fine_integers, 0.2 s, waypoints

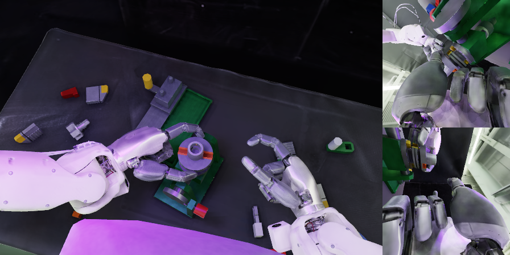R 406 -58 204, 20 97 13, -83 10 54, 46, tips -49 -66 202, -45 -119 202, -21 -75 99, -2 -79 92, 15 -87 82. L 390 51 155, 5 -86 -50, 100 5 0, 68, tips -56 60 201, -57 144 201, -20 75 102, 0 77 96, 19 83 84. Camera 187 3 796, 38 9 -92, 24 -97 0
40564,-5770,20446,-6309,15210,15603,4583,-4878,-6558,20153,-4520,-11933,20170,-2099,-7529,9892,-216,-7883,9250,1475,-8701,8159,39004,5096,15483,15380,16162,-8796,6848,-5598,5988,20052,-5745,14359,20056,-1971,7474,10199,38,7661,9555,1873,8310,8443

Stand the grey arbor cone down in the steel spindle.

40565,-5767,20449,-6301,15218,15596,4817,-4875,-6570,20151,-4484,-11853,20153,-2098,-7528,9893,-215,-7882,9250,1471,-8706,8155,39003,5097,15267,15370,16140,-8808,2546,-5609,5970,20051,-5734,14339,20058,-1975,7479,10193,32,7669,9546,1873,8310,8443
